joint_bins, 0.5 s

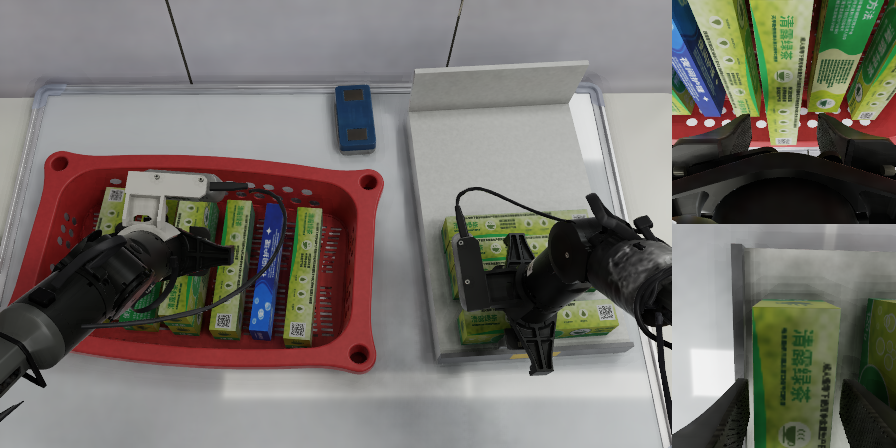R joints 18 91 -46 8 46 -84, 246 -212 77, -1 15 -99, 100 4 0, 50. L joints -24 87 -50 23 30 -37, 340 183 134, 52 -6 -85, 10 99 0, 54. Camera 7 0 868, 43 -1 -90, -3 -100 0

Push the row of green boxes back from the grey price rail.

129 111 115 124 156 139 128 128 128 128 128 128 128 140
